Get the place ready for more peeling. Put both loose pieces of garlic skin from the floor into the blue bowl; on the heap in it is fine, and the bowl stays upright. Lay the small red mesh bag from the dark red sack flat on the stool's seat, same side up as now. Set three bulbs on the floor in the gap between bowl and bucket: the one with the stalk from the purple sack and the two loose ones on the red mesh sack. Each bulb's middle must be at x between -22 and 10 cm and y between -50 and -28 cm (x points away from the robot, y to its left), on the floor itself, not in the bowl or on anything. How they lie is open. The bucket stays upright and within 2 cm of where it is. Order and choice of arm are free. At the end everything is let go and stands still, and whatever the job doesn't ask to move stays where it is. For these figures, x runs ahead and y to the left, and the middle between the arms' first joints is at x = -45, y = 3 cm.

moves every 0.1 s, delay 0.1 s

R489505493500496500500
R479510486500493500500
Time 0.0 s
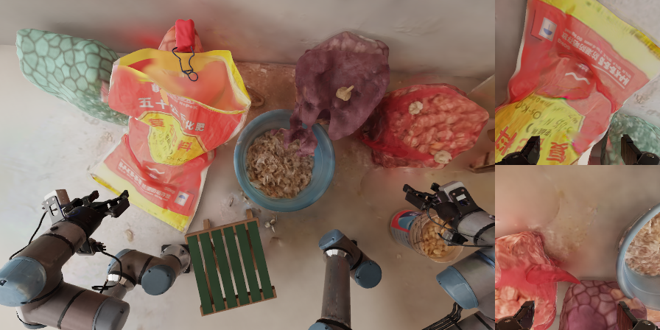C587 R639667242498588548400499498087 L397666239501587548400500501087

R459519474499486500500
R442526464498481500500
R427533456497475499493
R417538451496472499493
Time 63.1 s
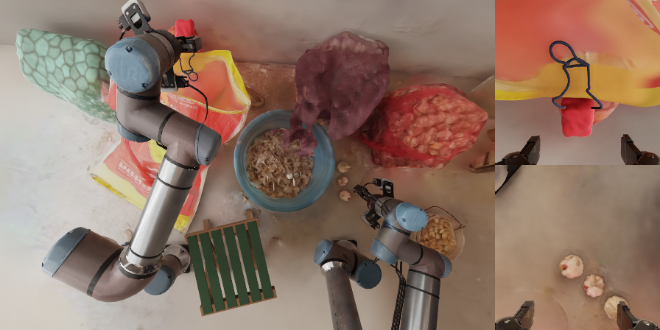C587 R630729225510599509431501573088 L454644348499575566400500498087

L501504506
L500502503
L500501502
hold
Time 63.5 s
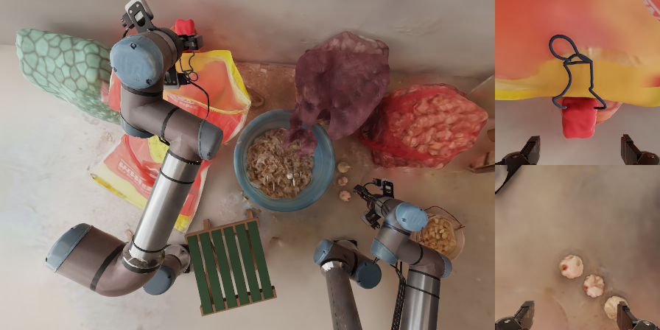C587 R630729225510599509431501573088 L454645350499575567400500498087

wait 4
L499508507
L499516514
L498525521
L498531527
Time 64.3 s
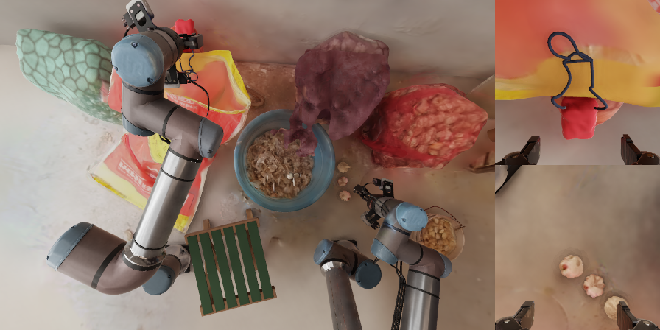C587 R630729225510599509431501573088 L454647352499575567400500498087

L498535530
L498537532
L499534529
L499530526
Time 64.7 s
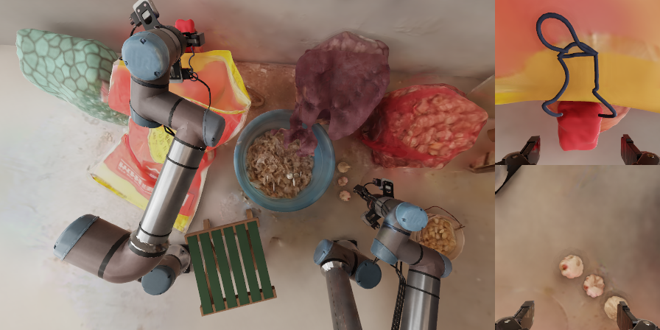C587 R630729225510599509431501573088 L454655359499575567400500498087

L499522519
L499515513
L499509508500499500460
L500505504500499500460
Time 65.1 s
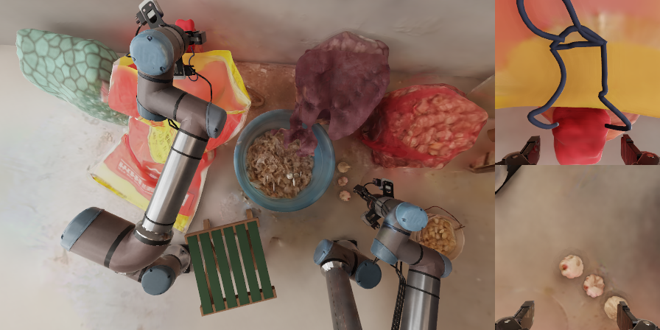C587 R630729225510599509431501573088 L454660363499575567400500498087

L500502502500499500460
hold
L500501500500500500460
L500501500500500501460
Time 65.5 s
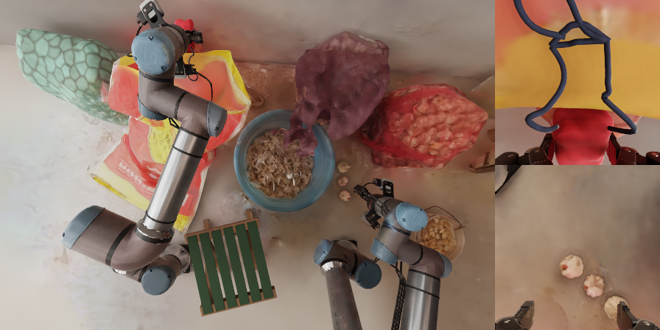C587 R630729225510599509431501573088 L454661364499574567400500497049

L500501500500500501460
L500501500500500501460
L501491501500500500460
L501481502
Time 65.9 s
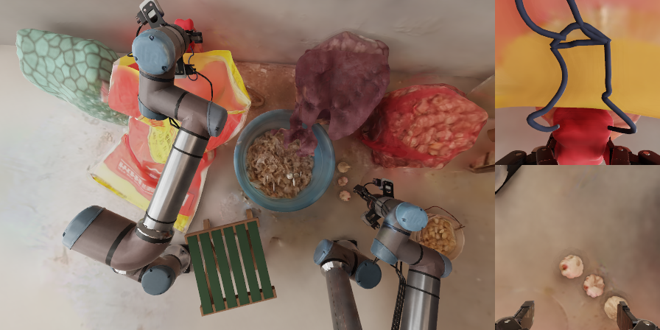C587 R630729225510599509431501573088 L453661364498574567400500497049

L501471502
L500462502
L500456495
L500451489
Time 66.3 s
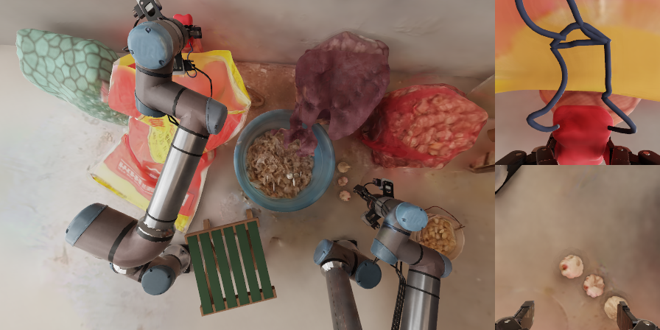C587 R630729225510599509431501573088 L454654365498574567400500497049

L500453485
L501456483
L501468486
L500477490
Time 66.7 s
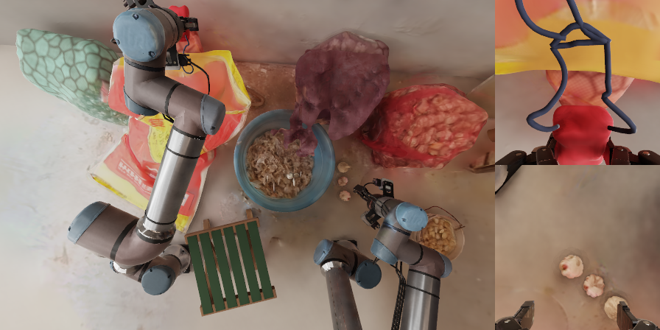C587 R630729225510599509431501573088 L454644362498575566400500497049

L500484493
L499490496
L499493498
L499494498
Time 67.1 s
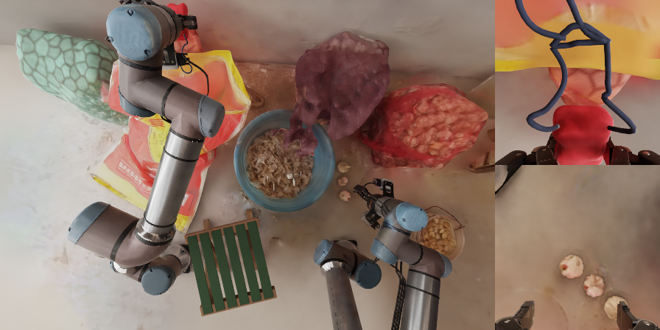C587 R630729225510599509431501573088 L454641360498575566400500497049

L499495499
L500497499
hold
hold
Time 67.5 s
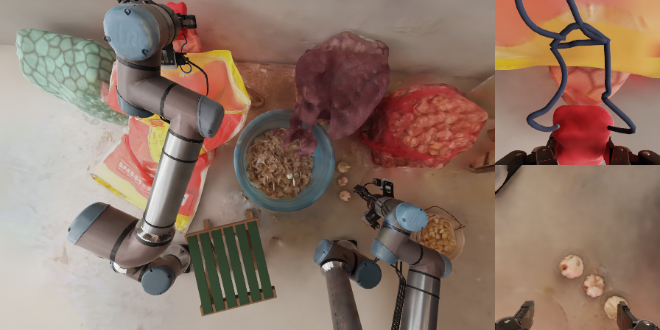C587 R630729225510599509431501573088 L454640360498574567400500497049

hold
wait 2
L500498486499504500490
L500496472499507500490
L500491446498514500490
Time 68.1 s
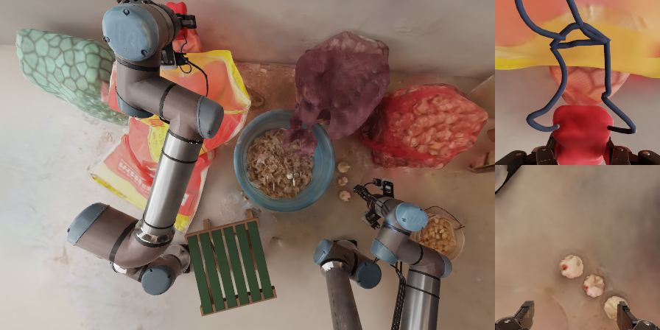C587 R630729225510599509431501573088 L454640358499575567400500499049

L500487425498519500490
L500487406498524500490
L499487393499527500490
L500491385500530500490
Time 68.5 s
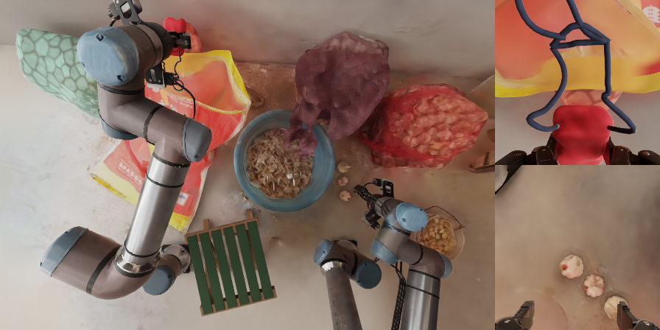C587 R630729225510599509431501573088 L453636340510576565401501515049

L501494381501531500490
L504499379502532500490
L507503379502532500490
L511507379502532500490
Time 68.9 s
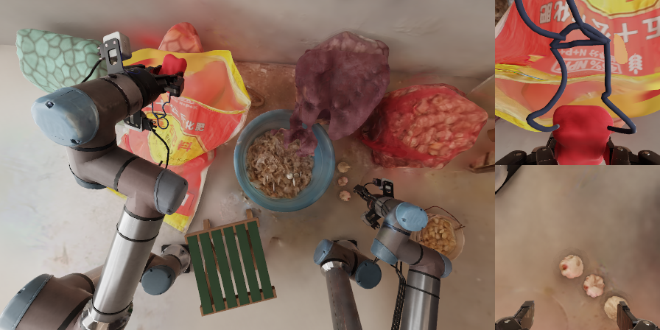C587 R630729225510599509431501573088 L453634311527575560408500540049

L514511379501532500490
L518515379501532500490
L521518380500532500490
L525523382500532500490
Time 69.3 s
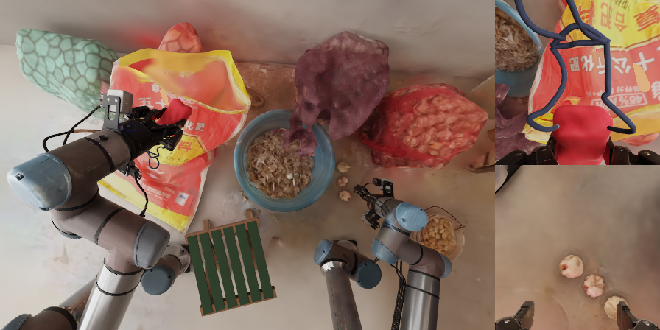C587 R630729225510599509431501573088 L457636282542574552422500563049

L528527383500533500490
L532532386500533500490
L535536387500533500490
L538540390500532500490
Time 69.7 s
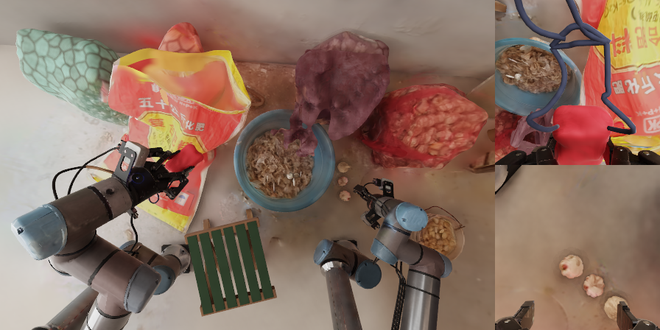C587 R630729225510599509431501573088 L463643254555574539442500582049

L540543392500532500490
L541545393500532500490
L542547394500532500490
L542547395500532500490
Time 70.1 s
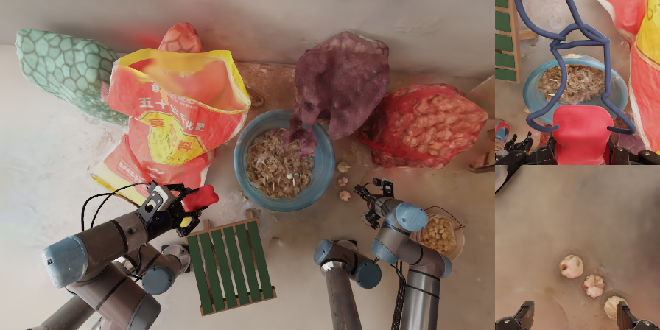C587 R630729225510599509431501573088 L473653228563574523466500594049

L542547395500532500490
L542547395500531500490
L542547395500531501490
L541548395500531501490
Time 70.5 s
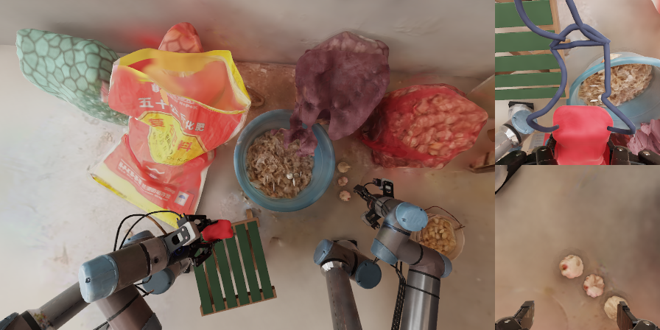C587 R630729225510599509431501573088 L483664202567574506492500600049

L540549395500531501490
L537551396500531500490
L535553396500531500490
L528555407500527500490
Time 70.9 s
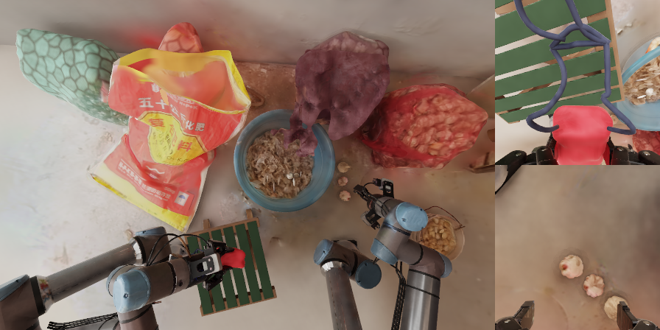C587 R630729225510599509431501573088 L492675177566574488518500598049

L522556419500524500490
L514556442500517500490
L508555462500511500490
L504548478500506500490
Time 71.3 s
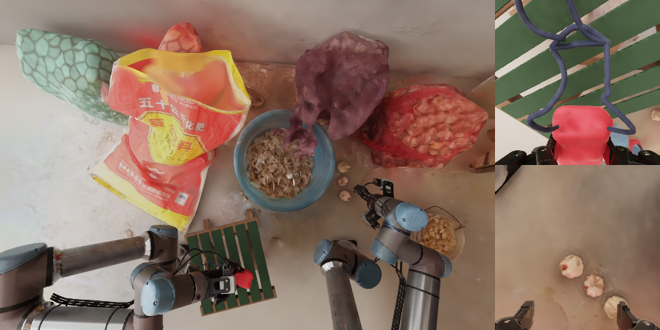C587 R630729225510599509431501573088 L497689159563574476536500593049

L502542489500503500490
L501529495
L500519498
L500511499
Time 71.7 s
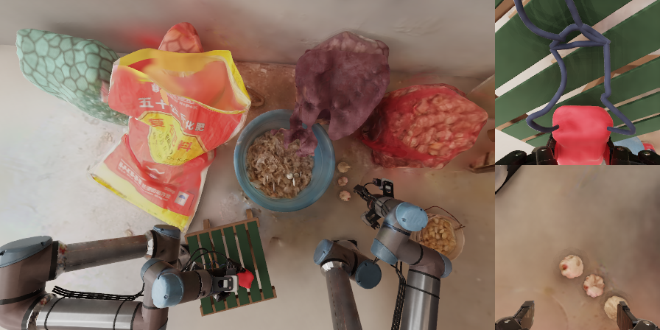C587 R630729225510599509431501573088 L497697156563574475538500593049

L500506500
L500505500500500501523
L500504500500500501523
L500504500500500501523
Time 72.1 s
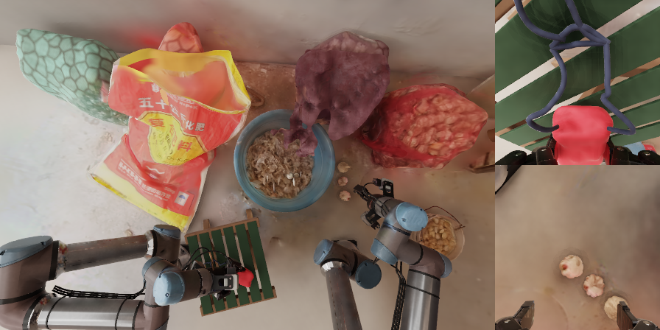C587 R630729225510599509431501573088 L497699156562574475538500593049

L500503500500500501523
L500501500500500500520
hold
hold
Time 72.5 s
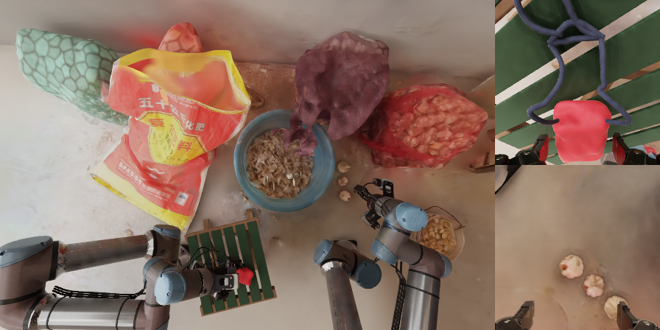C587 R630729225510599509431501573088 L497700156562574475538500593072

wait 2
L492489503
L484480507
L473465512499501501500
L465452517499502501500
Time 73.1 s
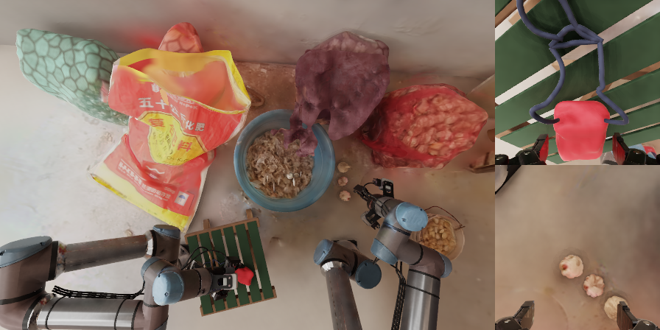C587 R630729225510599509431501573088 L495697157562574475538500593072

L459441521498503501505
L455432523497503502505
L454427522497503501512
L454425521497502501512
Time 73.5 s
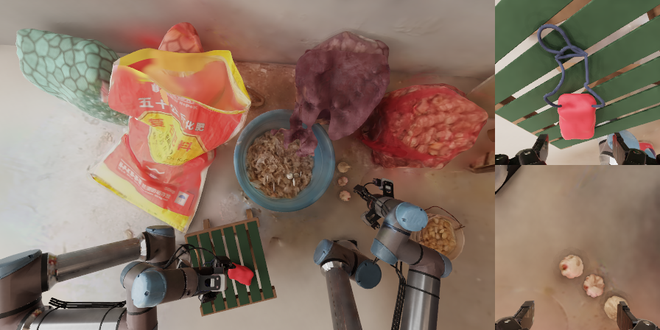C587 R630729225510599509431501573088 L485683162560575472540502592076

L460434517498501500511
L467444513499500500510
L477462508500500499505
L486476505
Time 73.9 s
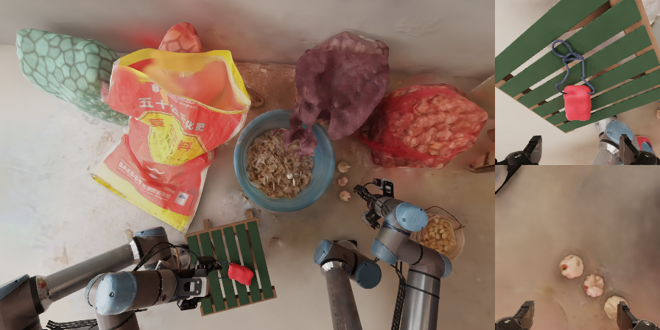C587 R630729225510599509431501573088 L476668167560575470541504591086

L492487502
L496493501
L499496500
L500498500
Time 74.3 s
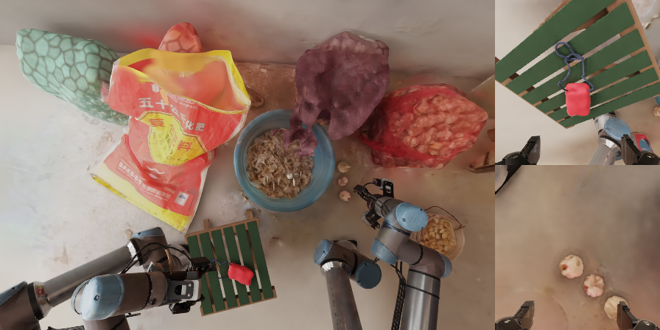C587 R630729225510599509431501573088 L474665167560574471541503591087

hold
hold
hold
hold
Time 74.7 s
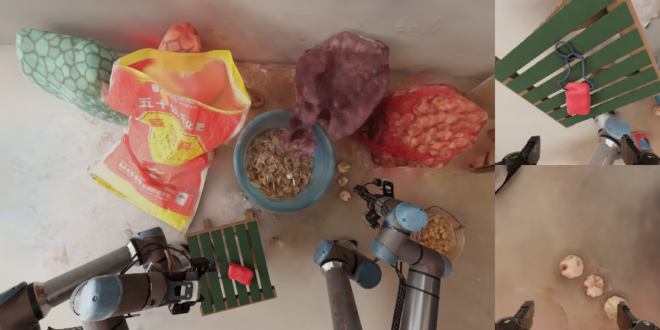C587 R630729225510599509431501573088 L474665167560574471541503591087

hold
hold
hold
hold
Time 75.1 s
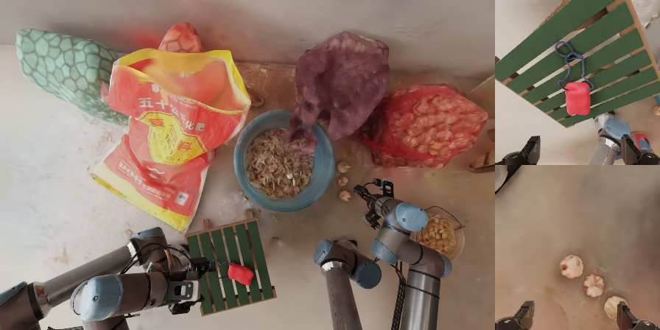C587 R630729225510599509431501573088 L474665167560574471541503591087

hold
hold
hold
hold
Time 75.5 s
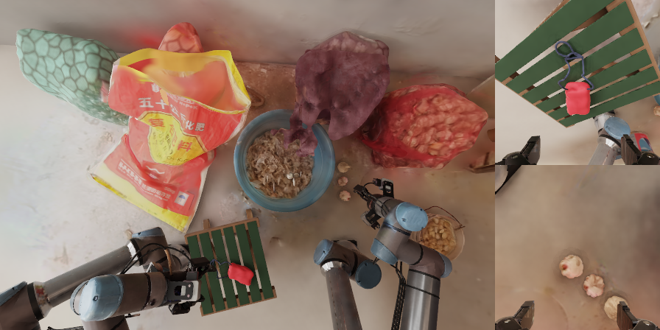C587 R630729225510599509431501573088 L475665167560574471541503591087

hold
hold
hold
hold
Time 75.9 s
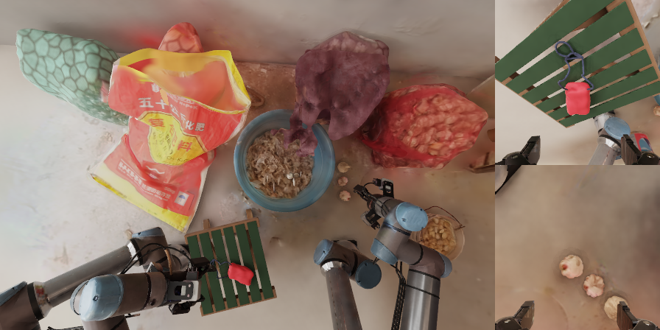C587 R630729225510599509431501573088 L475665167560574471541503591087

done
